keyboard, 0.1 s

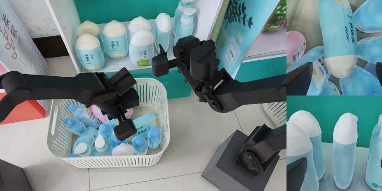R 92 561 465, -34 22 92, 94 -1 35, 77. L -59 743 293, 32 95 -1, 40 -15 -90, 65. Camera 887, 0 89 46, 100 0 0

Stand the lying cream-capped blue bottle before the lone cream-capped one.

R> d6 r16 s11 k1 q1 z9 L> d4 f4 s2 k1 j3 z2
